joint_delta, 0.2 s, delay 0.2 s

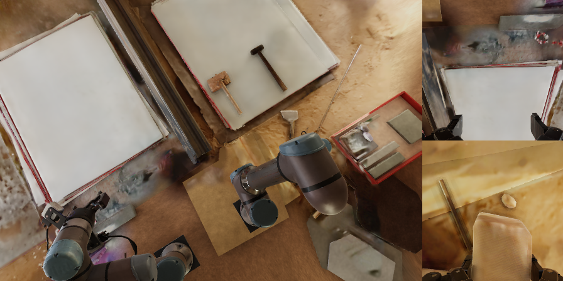R joints -5 -72 146 -163 -93 16, 86 -566 26, -6 2 -100, 93 -36 -6, 70. L joints 71 -127 112 -102 -81 -15, 373 282 518, 48 1 -88, 0 100 1, 87. Camera 196 -87 1408, 16 -9 -98, -52 -86 0

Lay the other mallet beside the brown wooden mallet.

R509405475620500508460 L500500500500500500501
